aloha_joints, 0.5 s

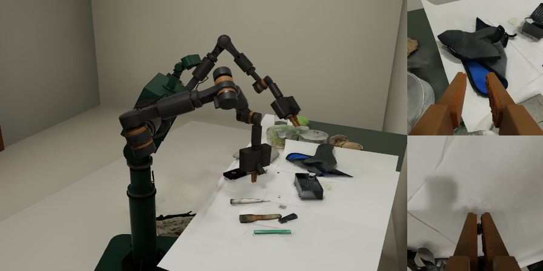R joints 47 91 130 84 125 -45 -64, 543 -156 37, -1 3 -100, -81 -58 -1, 3. L joints -81 80 88 -100 -69 -28 -69, 758 225 170, 51 -52 -69, -71 -70 0, 17. Base. Head -14 62. Camera 482 -1759 820, -9 93 -34, 100 10 0
[-1.422, 1.403, 1.542, -1.743, -1.198, -0.497, -1.209, 0.23, 0.824, 1.587, 2.274, 1.465, 2.177, -0.786, -1.123, 0.04, 0.000, 0.000, 0.000, -0.245, 1.083]

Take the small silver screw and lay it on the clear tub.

[-1.335, 1.428, 1.428, -1.656, -1.029, -0.775, -1.096, 0.22, 0.715, 1.384, 2.475, 1.383, 2.386, -0.661, -1.081, 0.00, 0.000, 0.000, 0.001, -0.245, 1.082]
